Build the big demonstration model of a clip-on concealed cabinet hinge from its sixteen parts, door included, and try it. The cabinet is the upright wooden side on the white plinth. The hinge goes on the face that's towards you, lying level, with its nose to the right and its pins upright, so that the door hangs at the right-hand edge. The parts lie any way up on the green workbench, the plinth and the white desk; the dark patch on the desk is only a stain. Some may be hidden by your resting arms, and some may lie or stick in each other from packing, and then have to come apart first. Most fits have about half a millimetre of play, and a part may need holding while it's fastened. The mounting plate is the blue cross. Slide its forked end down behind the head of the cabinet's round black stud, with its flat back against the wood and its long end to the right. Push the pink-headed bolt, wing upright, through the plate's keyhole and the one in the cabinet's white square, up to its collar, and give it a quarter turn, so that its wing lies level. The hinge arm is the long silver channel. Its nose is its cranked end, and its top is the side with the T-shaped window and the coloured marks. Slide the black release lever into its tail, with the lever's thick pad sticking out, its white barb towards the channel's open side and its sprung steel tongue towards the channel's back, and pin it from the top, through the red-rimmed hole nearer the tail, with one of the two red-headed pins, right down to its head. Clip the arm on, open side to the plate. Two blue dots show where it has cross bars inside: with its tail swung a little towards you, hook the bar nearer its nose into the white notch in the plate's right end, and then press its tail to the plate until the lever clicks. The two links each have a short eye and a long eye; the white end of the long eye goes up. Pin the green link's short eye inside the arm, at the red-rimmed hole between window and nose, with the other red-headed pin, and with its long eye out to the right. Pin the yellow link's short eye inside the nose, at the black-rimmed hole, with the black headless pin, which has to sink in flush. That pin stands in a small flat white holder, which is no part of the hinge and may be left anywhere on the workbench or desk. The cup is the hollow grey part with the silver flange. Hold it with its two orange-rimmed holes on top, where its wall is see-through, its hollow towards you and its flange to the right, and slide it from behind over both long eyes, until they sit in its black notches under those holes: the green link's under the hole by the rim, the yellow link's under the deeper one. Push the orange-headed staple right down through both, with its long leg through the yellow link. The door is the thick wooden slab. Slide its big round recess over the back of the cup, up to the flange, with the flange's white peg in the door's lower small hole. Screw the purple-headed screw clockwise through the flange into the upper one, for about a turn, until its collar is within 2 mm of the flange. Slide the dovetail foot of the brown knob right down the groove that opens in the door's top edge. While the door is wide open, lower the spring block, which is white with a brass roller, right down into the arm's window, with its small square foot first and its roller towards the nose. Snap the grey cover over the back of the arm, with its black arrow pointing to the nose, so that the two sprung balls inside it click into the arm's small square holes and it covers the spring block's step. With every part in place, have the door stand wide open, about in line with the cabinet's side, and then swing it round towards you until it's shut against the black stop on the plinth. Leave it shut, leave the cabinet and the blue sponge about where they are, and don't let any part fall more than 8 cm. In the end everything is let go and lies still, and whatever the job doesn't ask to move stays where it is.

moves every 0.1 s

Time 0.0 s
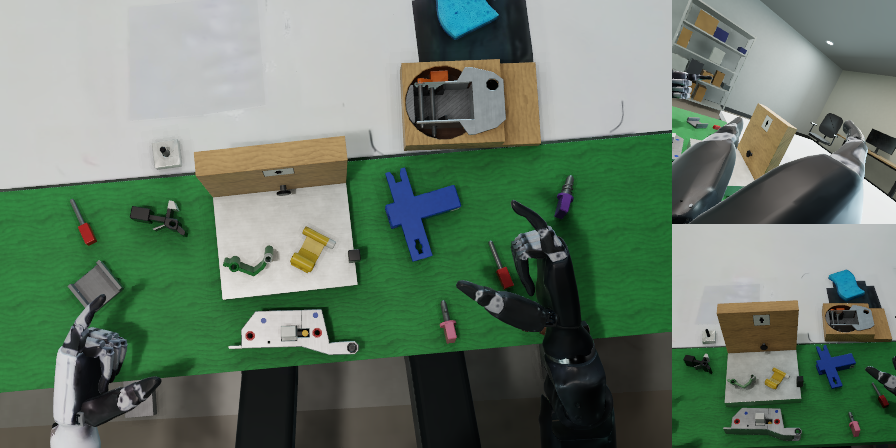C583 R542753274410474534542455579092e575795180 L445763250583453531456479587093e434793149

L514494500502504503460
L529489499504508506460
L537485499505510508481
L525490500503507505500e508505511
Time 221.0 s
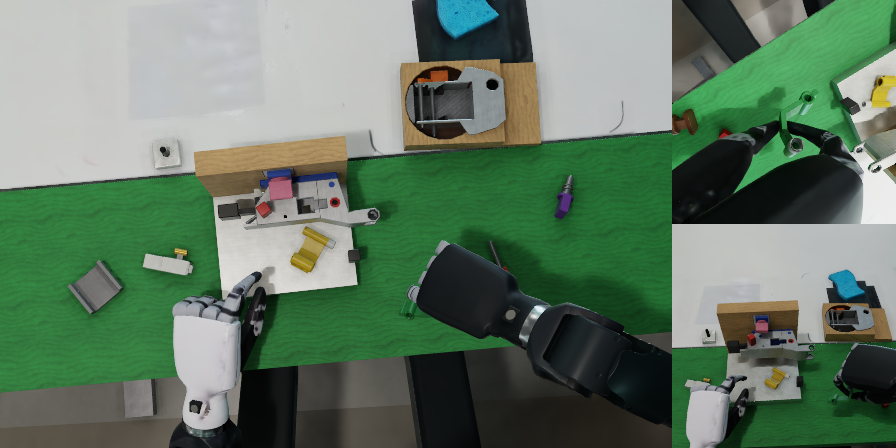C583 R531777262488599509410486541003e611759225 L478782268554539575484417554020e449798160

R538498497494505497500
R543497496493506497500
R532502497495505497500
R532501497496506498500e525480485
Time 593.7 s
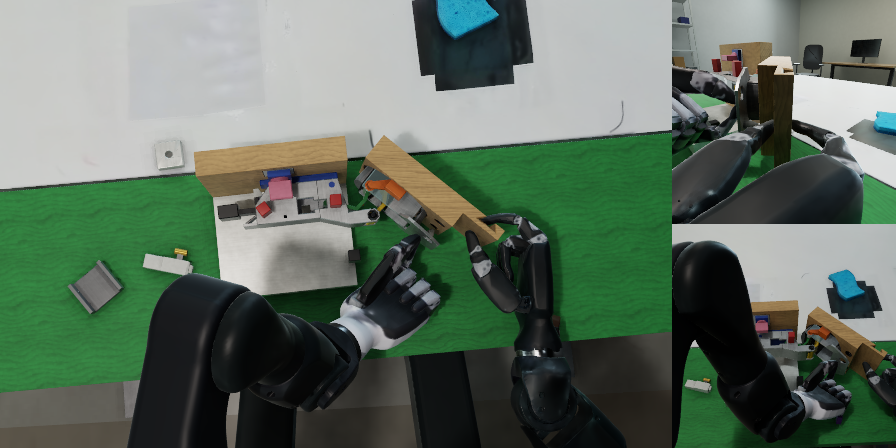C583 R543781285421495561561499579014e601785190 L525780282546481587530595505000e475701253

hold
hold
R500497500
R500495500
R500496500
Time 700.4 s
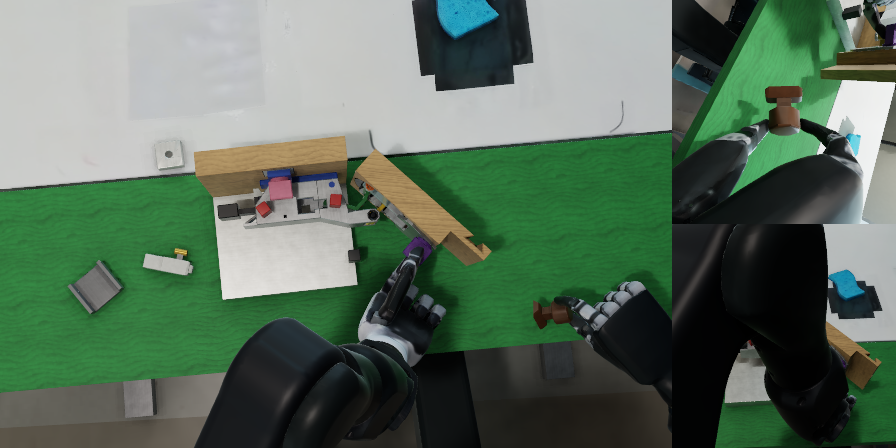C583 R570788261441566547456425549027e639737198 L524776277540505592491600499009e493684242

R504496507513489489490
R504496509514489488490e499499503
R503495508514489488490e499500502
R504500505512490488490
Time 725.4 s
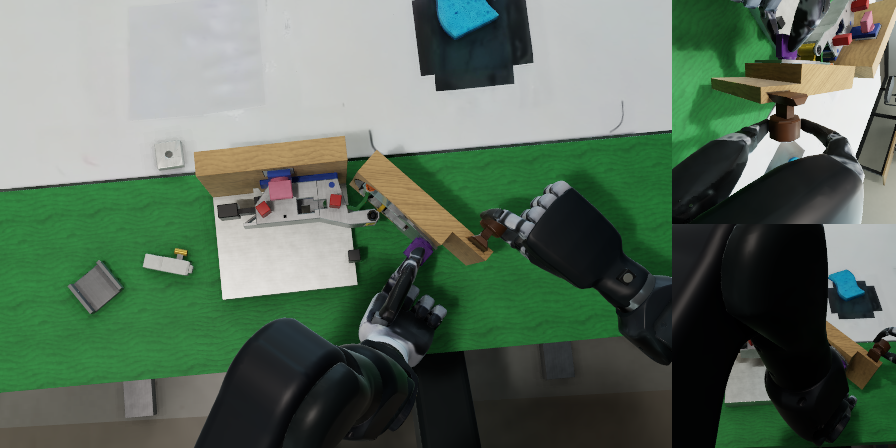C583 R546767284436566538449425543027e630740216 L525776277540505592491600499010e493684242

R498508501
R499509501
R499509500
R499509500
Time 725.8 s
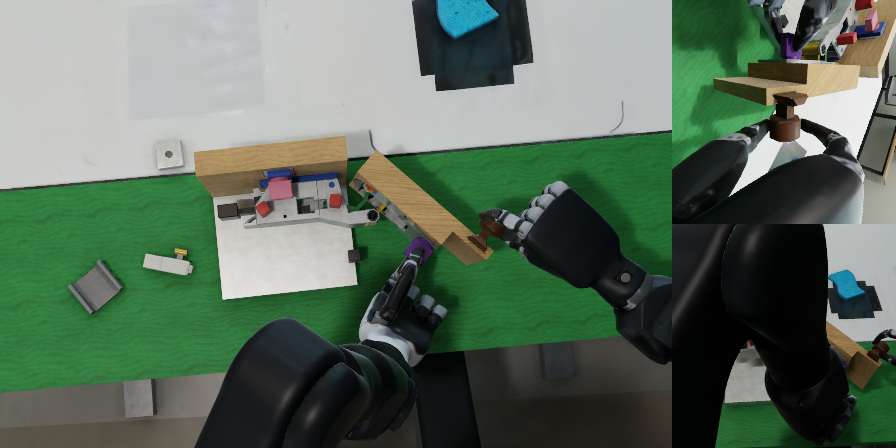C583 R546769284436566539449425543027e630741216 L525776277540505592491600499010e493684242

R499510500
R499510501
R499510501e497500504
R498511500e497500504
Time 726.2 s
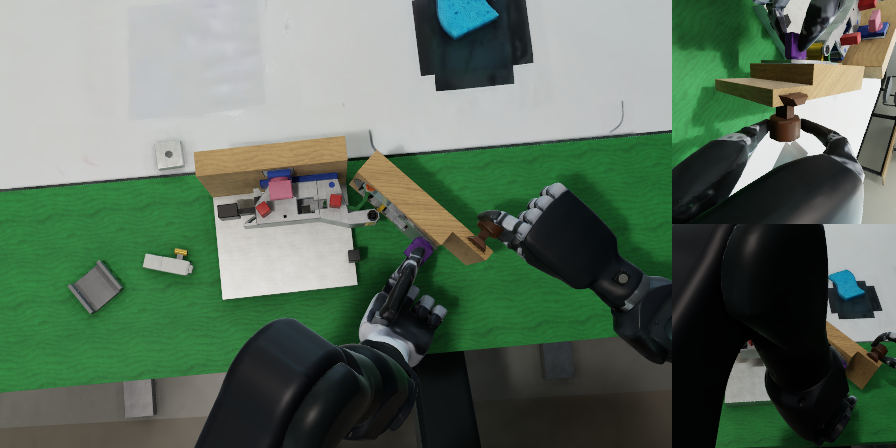C583 R545771284435565539450425542027e629742216 L525776277540505592491600499010e493684242

R499509501
R500500500500500500490
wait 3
R499503500
R499505500
R499505500
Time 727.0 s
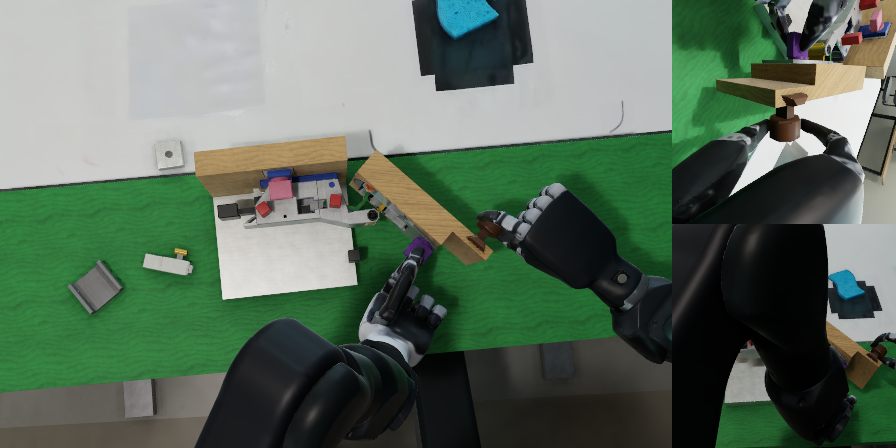C583 R545771284435565539450424542027e629742217 L525776277540505592491600499010e493684242

R500507500
R500507500
R500508500
R500507500
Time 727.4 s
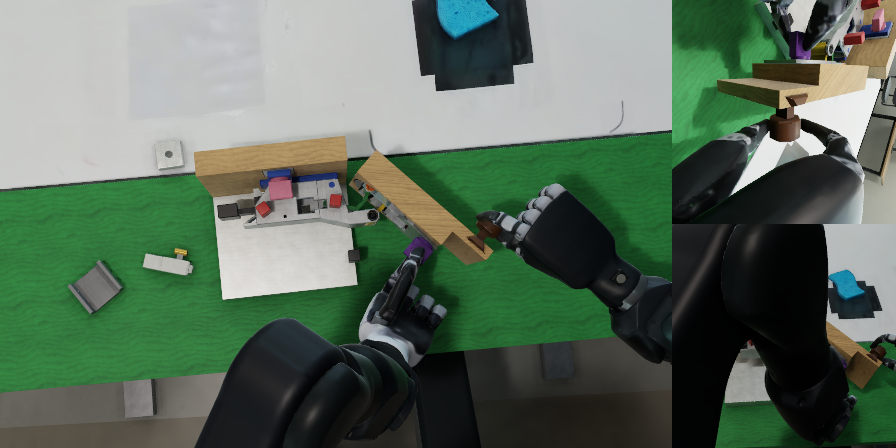C583 R545773284434565539450424542027e629743217 L525776277540505592491600499010e493684242

R500506500
R500505500
R500504499
R500503499
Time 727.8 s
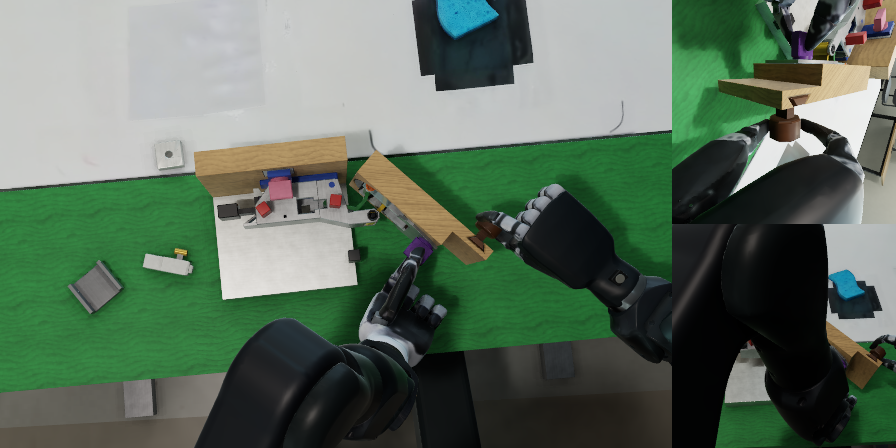C583 R545773284434565539450424542027e629743217 L525776277540505592491600499010e493684242

R500503500
R500502500
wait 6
R500503500
R501504499
R501505499
R501506499
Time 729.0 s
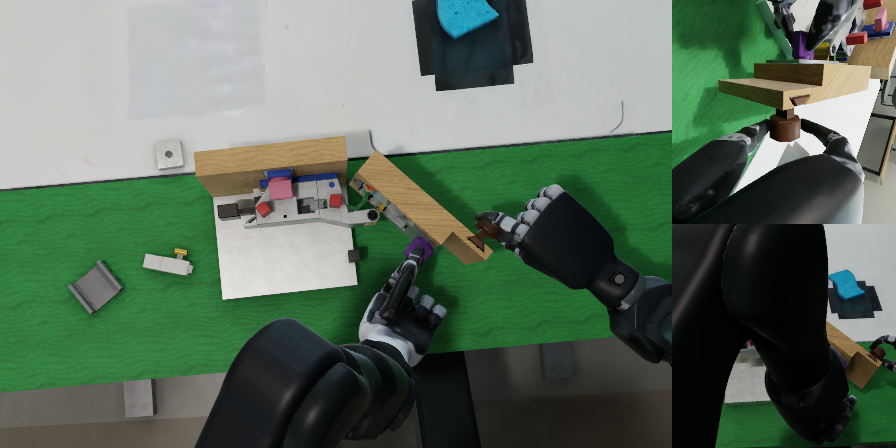C583 R545773284434564539450424541027e628743217 L525776277540505592491600499010e493684242

R501506499
R501505499
R501505499
R501506499
R501506499
R501505499
R501505499
R501505499
R501503499
R501501499
R501500500
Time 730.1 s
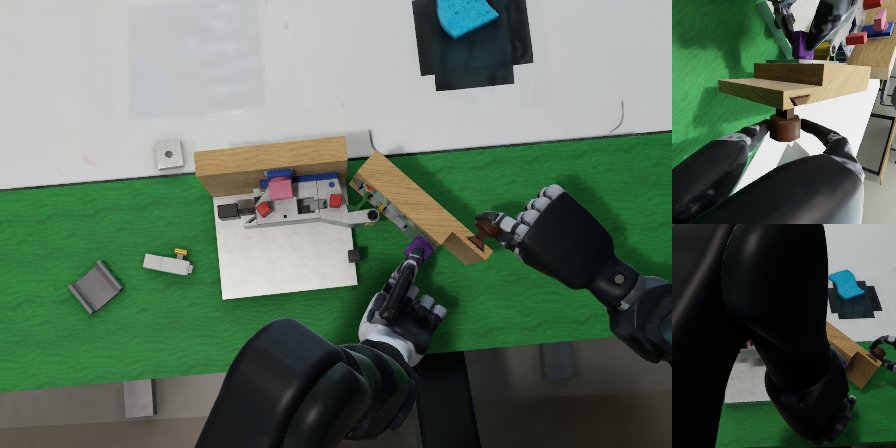C583 R545773284434564539450424541027e628744217 L525776277540505592491600499010e493684242

R500499500
R500499499499500500524
R500500499499500500524
R499500499499500500519
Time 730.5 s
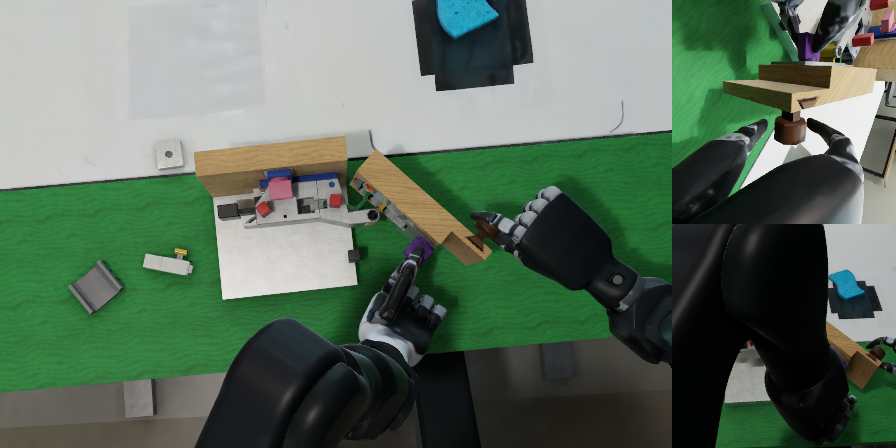C583 R545775284435566538449425542038e628743217 L525776277540505592491600499010e493684242

R499495501501500501505
R499494501
R499493501
R499494501
R499494501
R499494501
R498494501
R498493501
R499495500
R499496500
R499496500
R499495500
R499495500
R499495500
R499496500
R499497500
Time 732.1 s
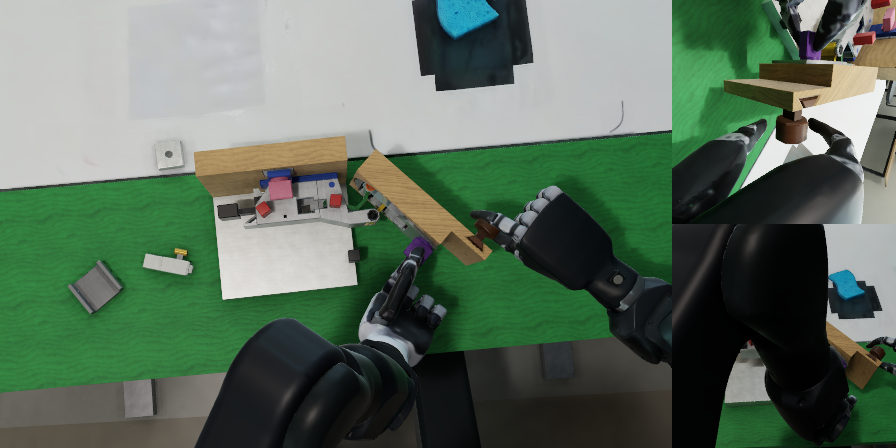C583 R545775284435566538449425542039e628743217 L525776277540505592491600499010e493684242

R500498500
R500498500
R500498500
R500498500
R500498500
R500498500
R499498500
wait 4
R504497496498502503507
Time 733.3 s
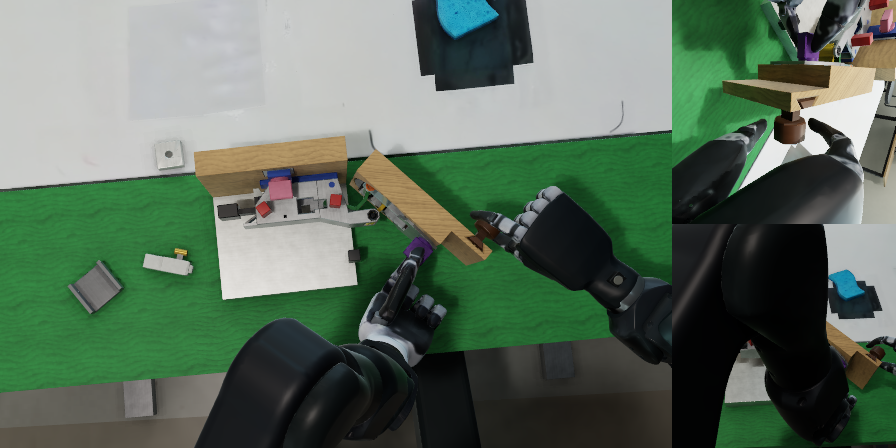C583 R545774284435565538450425542040e629743216 L525776277540505592491600499010e493684242

R508495492496503506507
R510497492494506510505
R509502493491507513500
R507505492490508514500
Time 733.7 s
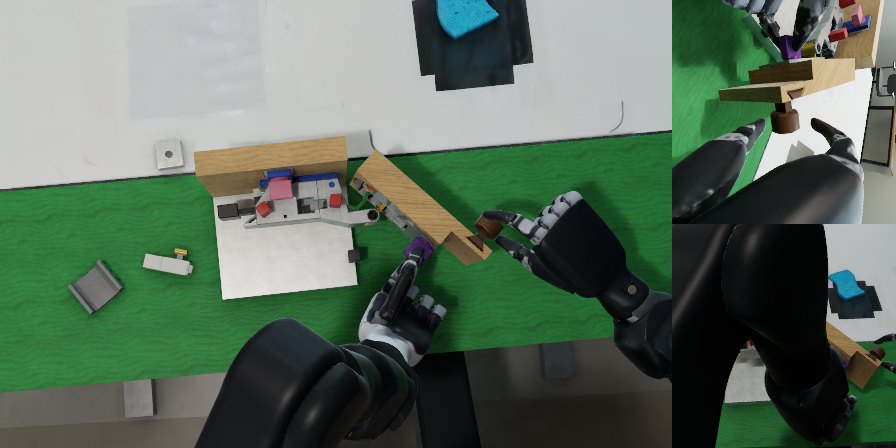C583 R548771282428558539465422552043e630745212 L525776277540505592491600499010e493684242

R505506491490508514500
R503507490490508515500
R502507490489507515500
R502508490489507515500
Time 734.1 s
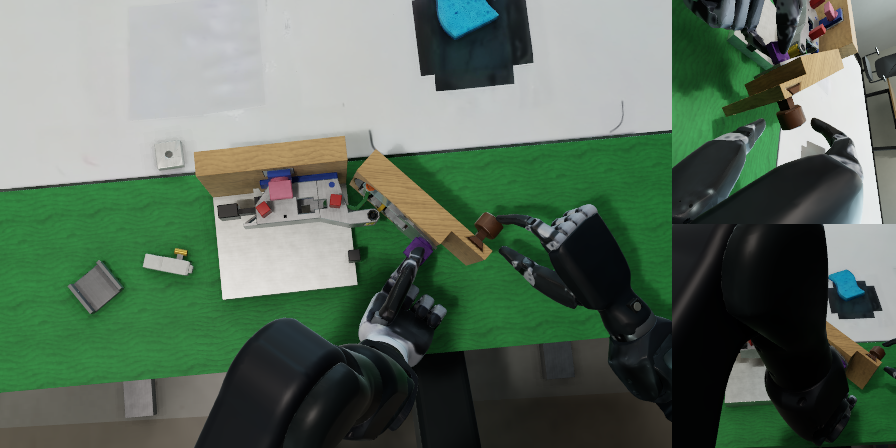C583 R550771280421547540488425565043e631749207 L525776277540505592491600499010e493684242

R502507490490508515500
R501509490490508515490
R500510489489507516490
R500510489489507516500
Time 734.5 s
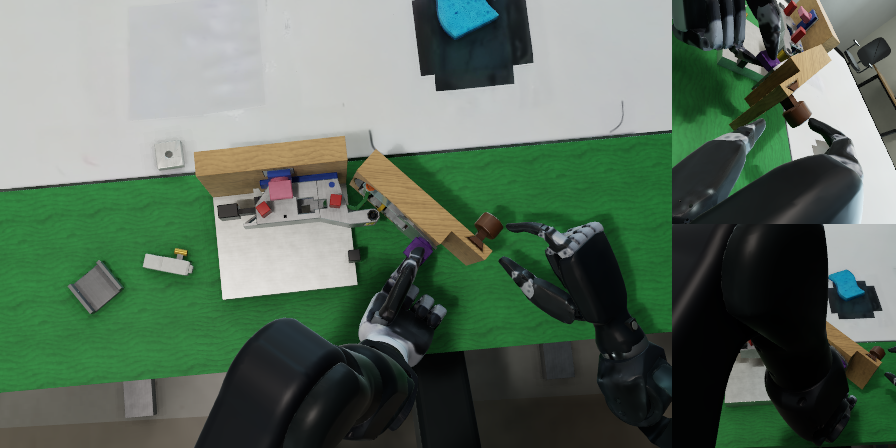C583 R552772277417535543510433574040e629755202 L525776277540505592491600499010e493684242

R499509489490507516500
R498510489490508515500
R498511490490508515500
R497511490489507516500
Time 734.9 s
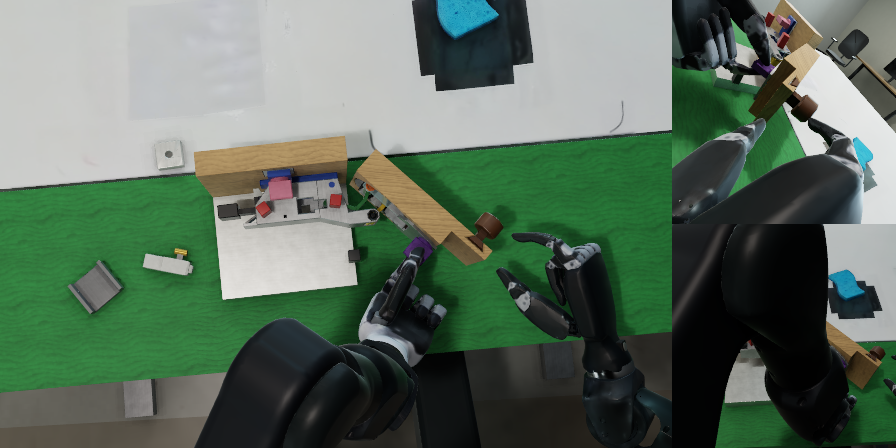C583 R552774275416524549531447579040e627761197 L525776277540505592491600499010e493684242

R496511491489507516500
R495510492490508516500
R495510492490508516500e481529477
R493511493490507517500e478531475
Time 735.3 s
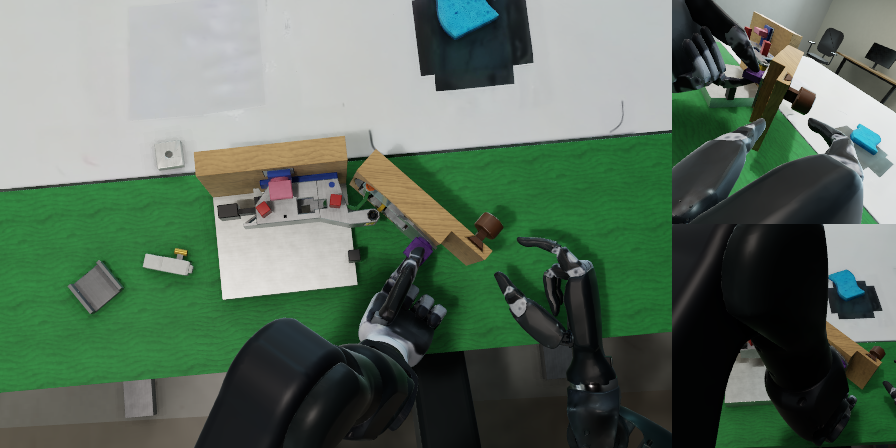C583 R553775274418512556550465579040e622769192 L525776277540505592491600499010e493684242

R491515491489507517500
R489516492488507517500
R491510495490508517500
R491507498492506513500e472525481
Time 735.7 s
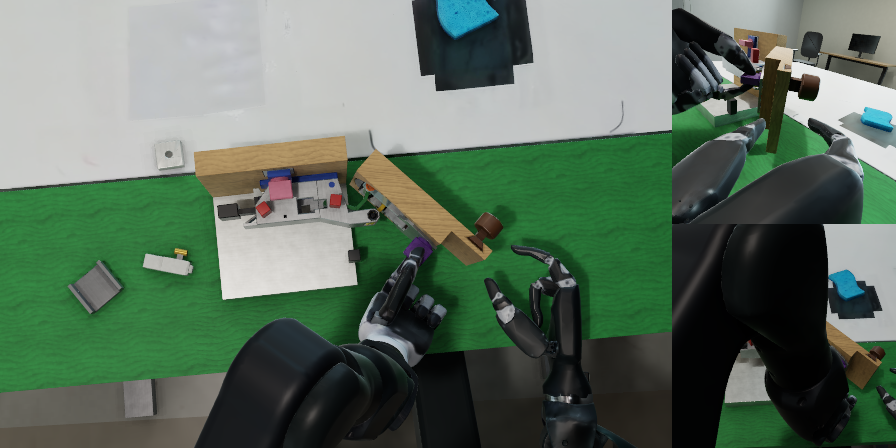C583 R551779273423503563562487577040e615777186 L525776277540505592491600499010e493684242

R490506500494504510500e472523482
R488509498494503510500
R487510498494502508500
R492505499497502504500
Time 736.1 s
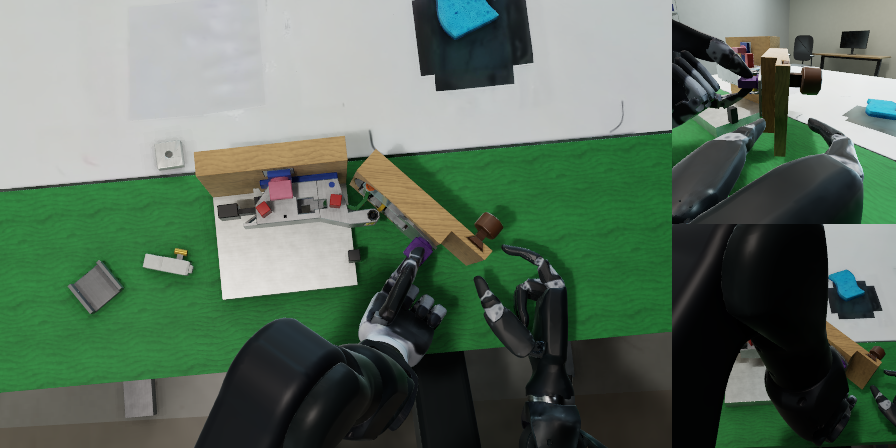C583 R548781273425500566566498575040e608782182 L525776277540505592491600499010e493684242

R496502500e490506495
Re494504495
R498501499
R498501498
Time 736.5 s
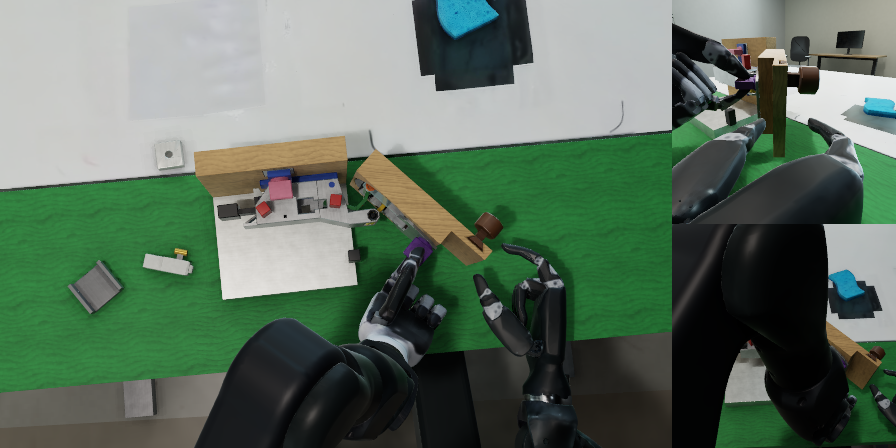C583 R548781273426499567567500574040e606784181 L525776277540505592491600499010e493684242

R498501499
R498501499
R498501499
R498501499
R498501499
R498501499
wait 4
R495501504
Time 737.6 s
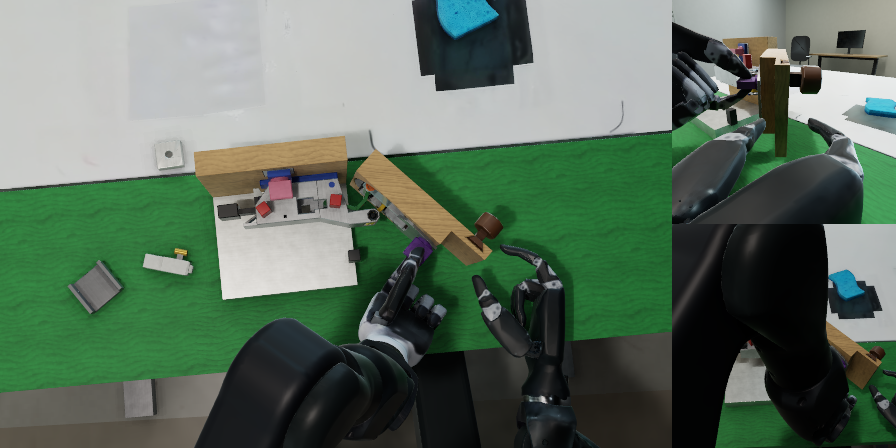C583 R548781273426499567567499574040e605784181 L525776277540505592491600499010e493684242

R491501508
R492501507
R493498508
R493499508e487507502
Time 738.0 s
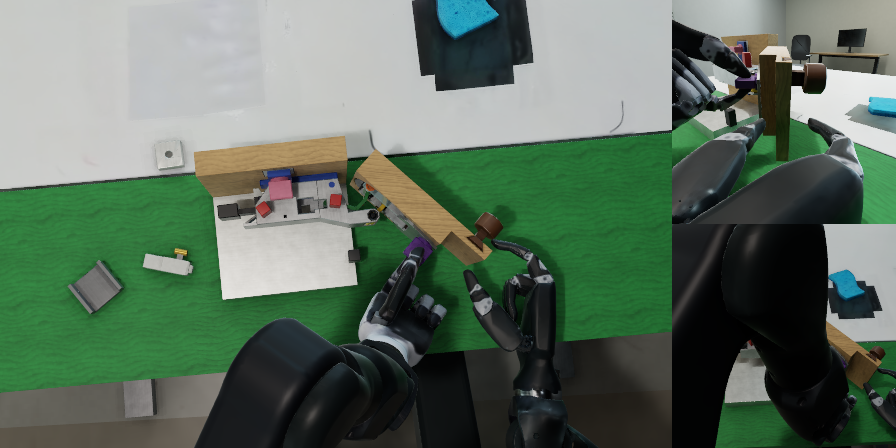C583 R545782275426500567567499574040e603785183 L525776277540505592491600499010e493684242

R492500508e486507502
R494500504
R493501503
R494500505
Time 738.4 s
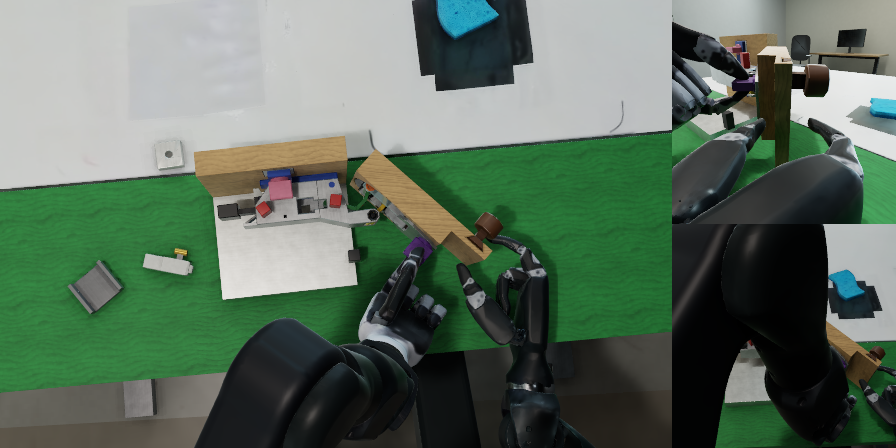C583 R543782277426500567567500574040e599787183 L525776277540505592491600499010e493684242

R493500506
R493500507
R496499505
R498499503
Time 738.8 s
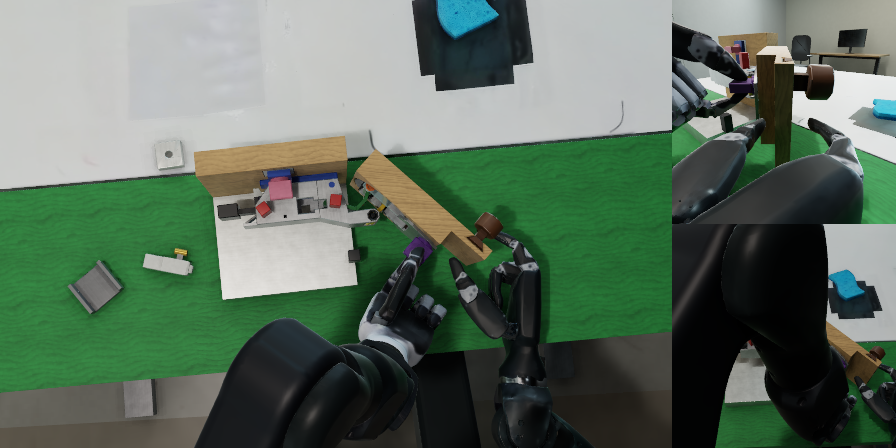C583 R541782278426499567567500574040e598788185 L525776277540505592491600499010e493684242

hold
hold
hold
R500499501500500500462
R500499501500500500462
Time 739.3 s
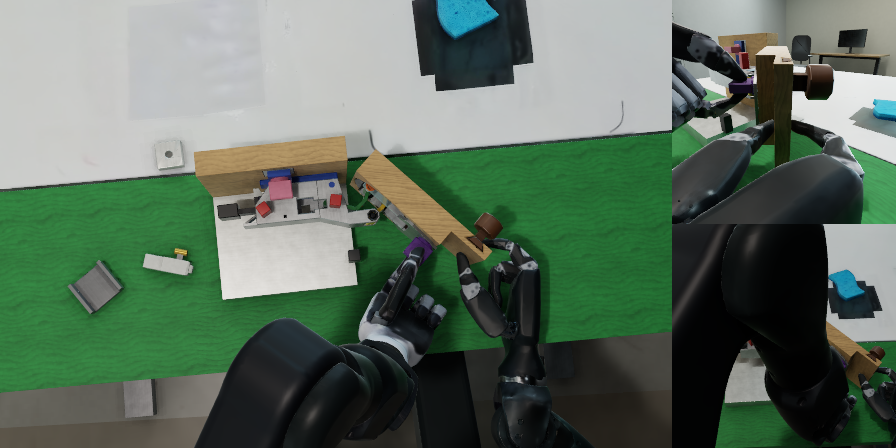C583 R541782279426500567567500574013e597788185 L525776277540505592491600499010e493684242

R500499500500500501492
R500500500500500500492
R500500500500500500492
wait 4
L499500500500500500523
L499500500500500500523
L500500500500500500513
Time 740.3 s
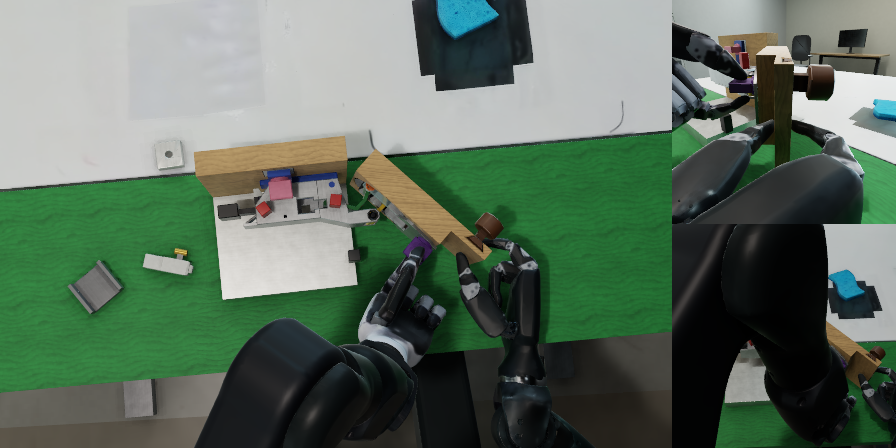C583 R541782279426500567567500574013e597788185 L524776277540505592491600499020e493684242

hold
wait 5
L496499492
L491498484
R501500501 L486498483497497499509
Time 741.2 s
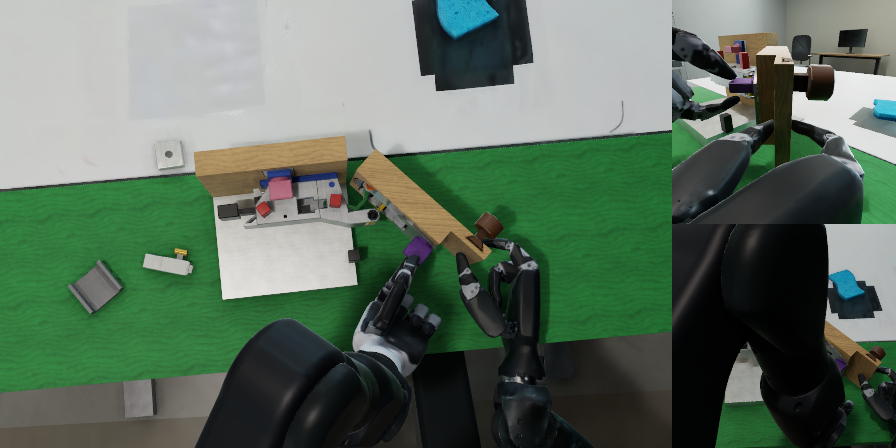C583 R541782279426500567567500574013e598788185 L522776273539505592491600498022e492683241

L486497486494494497509e505486491
R502500501500498500492 L483494494492490493507e498482492
R503500502 L481492500491488493500
R503500503500496500492 L478494503490485493500
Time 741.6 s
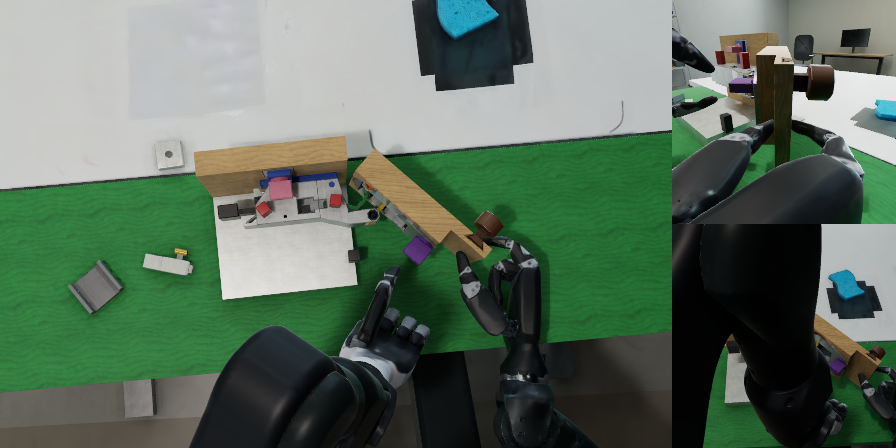C583 R541782279424500566566500576013e599787186 L516775271527514595501599486027e489678240

R504500504500495500492 L478494505490484491500
R505500504500495500492 L480495503490485490500
R505500505500494500492 L480496502489485490500
R505500506500493500492 L480497502489485490500
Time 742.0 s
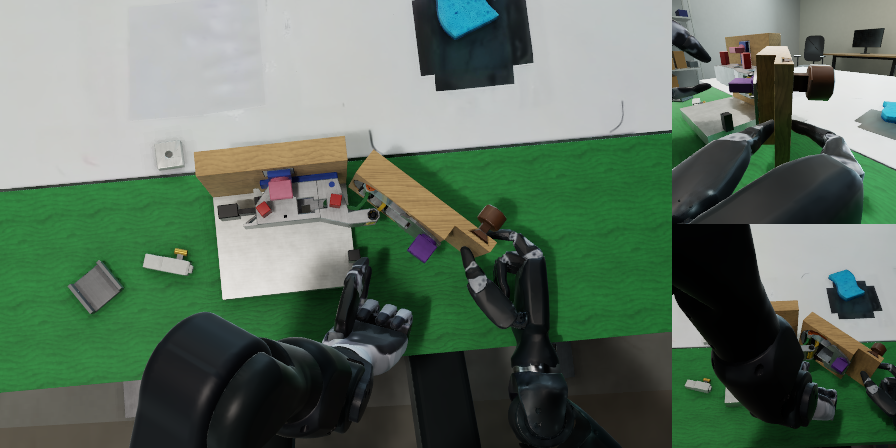C583 R542782281420499560560501580013e602785188 L508773272509525596516595474028e478675243

R506500506500493499492 L481497503490484489500
R506500507500492499492 L480498504491484489500
R506500508500492499492 L480499503491484489500
R506500508500491499492 L480500503490484489500
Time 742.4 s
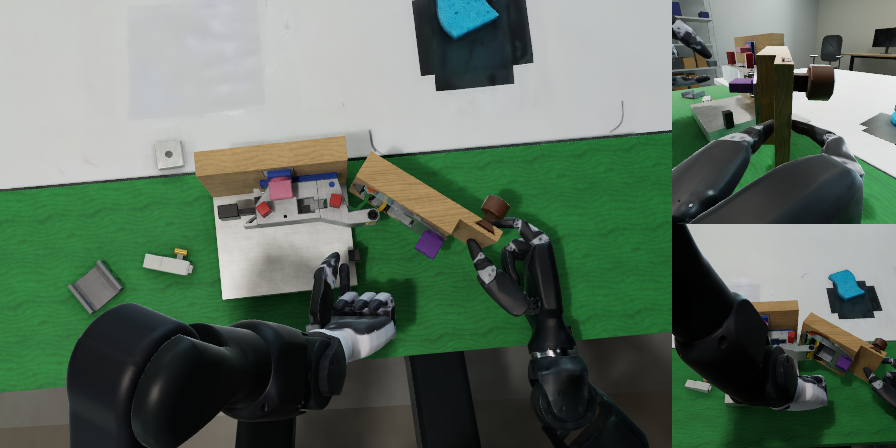C583 R544783284414499551551501586013e607781191 L501772273493537593535588468028e465674245

R506500509501491499492 L481501503490484489500
R506500510501490499492 L481501504491484489500
R506500510500490499492 L481501504492483489500e459509503
R505500511500490499492 L481502504491483489500e458511502
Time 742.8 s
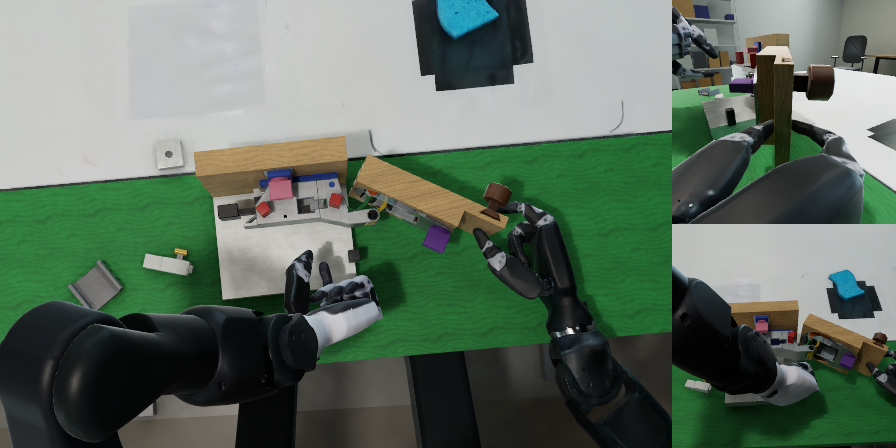C583 R546783287408499540540500592013e611777196 L494772274480550584554578467028e452675246

R504500511500490499492 L480503503491483489500
R504500512500490499492 L479503503491484490500
R504500512500490499492 L480503502492484489500
R503500512501490499492 L480503503492483489500
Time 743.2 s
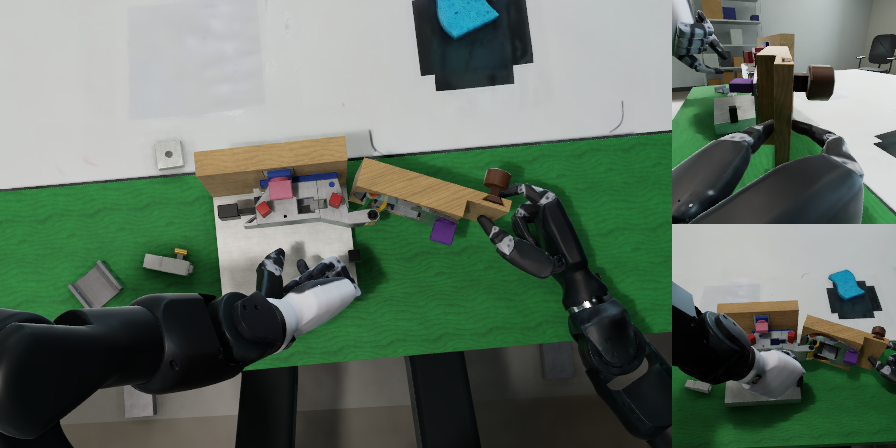C583 R546783291404499526526500596013e613773202 L487773274471562572570566472028e439678245

R502499512501490499492 L480505502491483489500
R501499512500491499492e494498515 L481505502492484490500
R501499512500491499492e492499514 L481505502492484490500
R501499512500492500492 L481505501492483489500e467515493
